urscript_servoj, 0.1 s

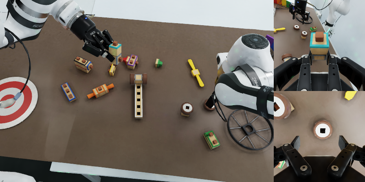R joints 47 -11 -29 -143 -6 134 -28, 424 -258 75, -2 3 -100, 80 -60 -3, 80. L joints -3 7 -8 -108 -55 82 99, 455 141 269, -46 -77 -44, -88 31 37, 32. Camera -7 8 859, 49 6 -87, 10 -99 -1
servoj([0.8159, -0.1988, -0.5017, -2.4957, -0.1124, 2.3386, -0.4925]) # right
rq_move(21) # right
servoj([-0.0525, 0.1185, -0.1437, -1.8866, -0.9636, 1.4244, 1.7232]) # left
rq_move(163) # left

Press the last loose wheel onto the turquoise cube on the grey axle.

servoj([0.8107, -0.1458, -0.4965, -2.5014, -0.1261, 2.3976, -0.4471]) # right
rq_move(20) # right
rq_move(254) # left
